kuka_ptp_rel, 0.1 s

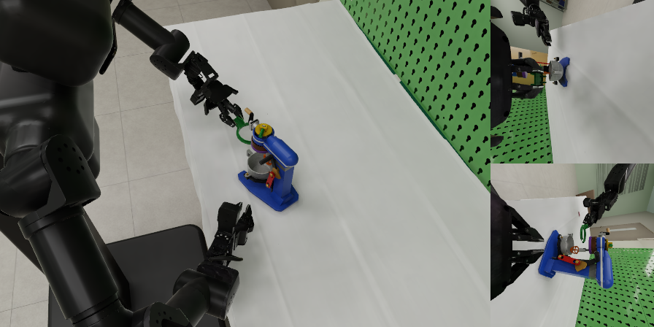R joints -28 -55 86 -94 -43 -23 1, 377 -85 75, 51 80 -32, 84 -54 0, 15. L joints -35 75 -74 -105 -125 1 19, 424 217 124, 46 -72 -52, 83 56 -3, 26. Camera 242 -662 1050, 14 60 -79, 97 -23 0

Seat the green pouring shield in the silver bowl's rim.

R: GRIP(15.8)
L: PTP_REL {A1 -0.16, A2 -0.31, A3 -0.04, A4 0.33, A5 -0.24, A6 0.24, A7 0.49}
L: GRIP(14.7)
